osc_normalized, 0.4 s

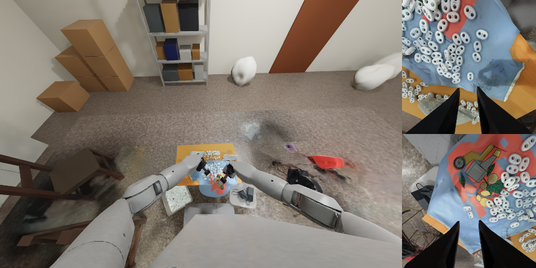R 390 -156 69, -4 -1 -100, 66 75 -3, 33. L 451 78 68, -1 -5 -100, -66 75 -3, 30. Base. Camera 163 60 1072, 54 1 -84, 0 -100 -2

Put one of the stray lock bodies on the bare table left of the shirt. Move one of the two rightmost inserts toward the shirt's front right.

[-0.022, -0.013, -0.100, -0.033, 0.021, 0.033, 0.27, -0.008, 0.032, -0.102, 0.027, 0.004, -0.029, 0.35, 0.000, 0.000, 0.000]
